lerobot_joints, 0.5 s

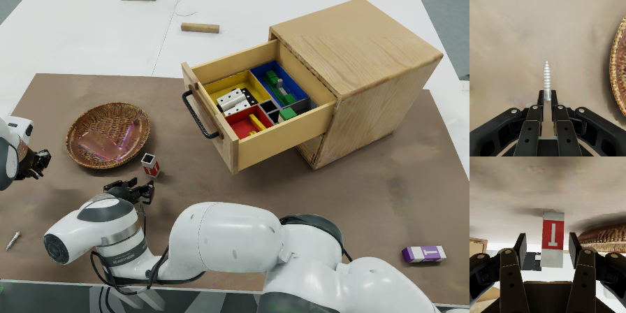R joints 57 54 19 -66 -72 106 -72, 453 291 58, 79 -19 -59, 19 98 -5, 50. L joints -6 -7 30 -145 13 152 -24, 461 605 71, 19 16 -97, 64 -77 0, 12. Camera -2 -3 862, 57 3 -82, 5 -100 0
{"right_j1.pos": 56.6, "right_j2.pos": 53.6, "right_j3.pos": 18.5, "right_j4.pos": -65.7, "right_j5.pos": -71.8, "right_j6.pos": 105.5, "right_j7.pos": -72.1, "right_grip.pos": 56, "left_j1.pos": -6.3, "left_j2.pos": -6.9, "left_j3.pos": 29.8, "left_j4.pos": -144.7, "left_j5.pos": 12.6, "left_j6.pos": 152.1, "left_j7.pos": -24.3, "left_grip.pos": 13}

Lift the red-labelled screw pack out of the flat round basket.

{"right_j1.pos": 59.6, "right_j2.pos": 59.2, "right_j3.pos": 15.2, "right_j4.pos": -58.7, "right_j5.pos": -75.3, "right_j6.pos": 103.7, "right_j7.pos": -67.9, "right_grip.pos": 56, "left_j1.pos": -6.3, "left_j2.pos": -7.0, "left_j3.pos": 29.8, "left_j4.pos": -144.7, "left_j5.pos": 12.6, "left_j6.pos": 152.0, "left_j7.pos": -24.3, "left_grip.pos": 2}
